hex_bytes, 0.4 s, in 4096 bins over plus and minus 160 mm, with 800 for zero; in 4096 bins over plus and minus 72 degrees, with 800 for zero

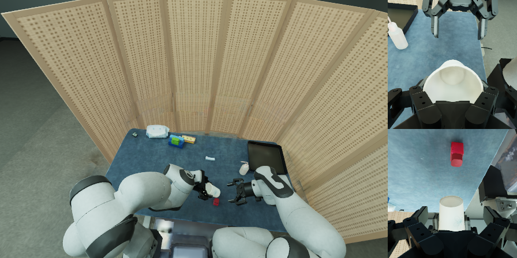R 240 951 344, -78 63 6, -7 1 -100, 85. L 134 959 362, 76 65 -5, -5 -3 -100, 65. Camera 1148, 3 75 66, 100 -3 0

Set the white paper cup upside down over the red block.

7F68068547FC76080500383A84D85A8058C18013B7
